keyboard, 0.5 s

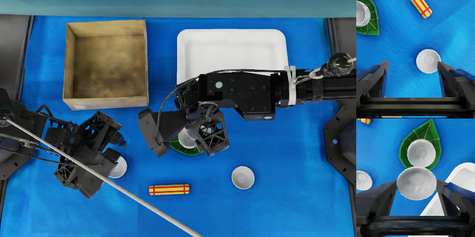R 47 668 176, -1 100 -1, -43 0 90, 55. L -139 671 109, 44 89 -9, -57 20 -80, 69. Camera 798, 0 96 28, 100 0 0

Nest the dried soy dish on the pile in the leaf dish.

R> d1 f13 w1 e16 x41 L> a7 f34 s3 i5 e8 j14
